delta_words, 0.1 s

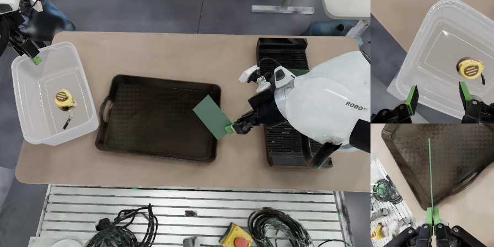R 129 630 234, -60 80 -5, 59 48 65, 2. L -479 602 460, 5 100 -6, 86 -8 -50, 69. Camera 759, 0 93 37, 100 0 0

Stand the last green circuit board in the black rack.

R right 30 up 5 away 6 tipaway 3 ccw 5 tipright 3 close 2 L left 9 away 16 tipnear 1 cw 9 tipright 1 close 5
